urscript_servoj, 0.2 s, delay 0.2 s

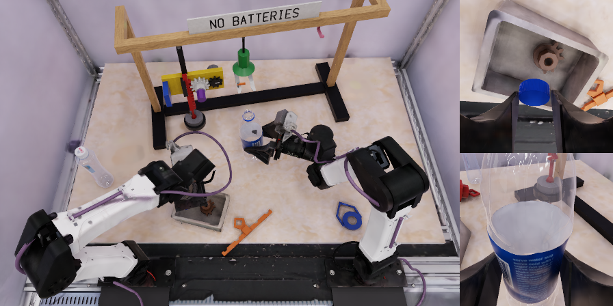R joints 25 106 37 73 -46 -1, 341 -13 144, 32 94 4, 94 -33 4, 56. L joints -46 70 49 -52 -15 -55, 173 146 97, 38 -4 -92, 17 -98 11, 33. Camera -157 16 960, 49 4 -87, 1 -100 -4
servoj([0.4276, 1.8575, 0.6468, 1.2762, -0.8068, -0.0095]) # right
rq_move(92) # right
servoj([-0.8098, 1.2149, 0.8482, -0.8993, -0.2576, -0.9606]) # left
rq_move(158) # left

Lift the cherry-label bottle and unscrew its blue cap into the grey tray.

servoj([0.3942, 1.8923, 0.7069, 1.3227, -0.8807, 0.0751]) # right
rq_move(210) # right
servoj([-0.8400, 1.1977, 0.7498, -0.8520, -0.3362, -0.9103]) # left
rq_move(255) # left
